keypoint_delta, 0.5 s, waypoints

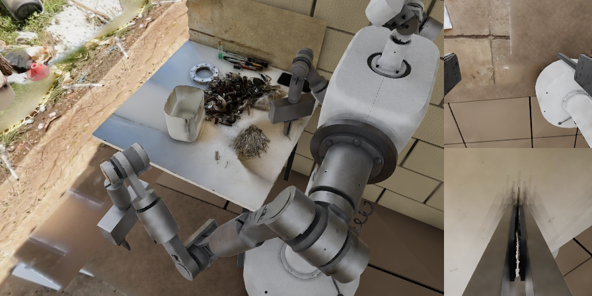R 263 1078 966, 0 100 1, 95 0 30, 1. L -256 992 481, 1 100 1, 48 -2 88, 94. Camera 1096, 0 78 63, 100 0 0

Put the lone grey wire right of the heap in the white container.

R381407513444488499430495505 L500500500500500500500500499
